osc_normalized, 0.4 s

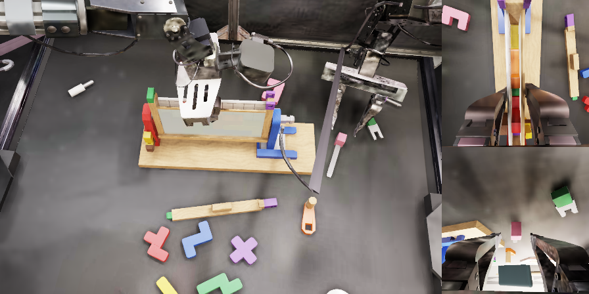R 212 -238 33, -62 15 -77, -25 -97 1, 39. L 165 16 133, 0 -16 -99, -100 -5 1, 19. Camera -168 -42 699, 42 5 -90, 11 -99 -1

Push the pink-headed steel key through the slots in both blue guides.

[-0.045, 0.014, -0.056, 0.000, 0.002, -0.005, -0.06, -0.001, 0.000, 0.000, 0.000, 0.000, 0.008, 1.00]
